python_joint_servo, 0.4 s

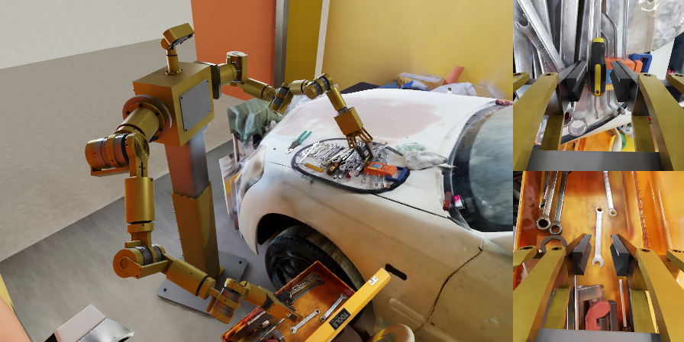R joints -78 46 93 -60 74 62 -76, 611 -429 -273, 42 42 -80, 82 -56 13, 26. L joints 3 97 -41 -33 -27 81 -122, 756 185 79, 60 -6 -80, 77 -21 60, 31. Camera 695 -1069 787, -28 78 -56, 94 34 0
right.servo_j([-1.360, 0.796, 1.623, -1.039, 1.291, 1.074, -1.320])
right.gripper.move(0.026)
left.servo_j([0.050, 1.687, -0.720, -0.579, -0.473, 1.415, -2.126])
left.gripper.move(0.031)

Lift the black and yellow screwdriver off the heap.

right.gripper.move(0.028)
left.servo_j([0.047, 1.693, -0.713, -0.555, -0.477, 1.397, -2.127])
left.gripper.move(0.030)
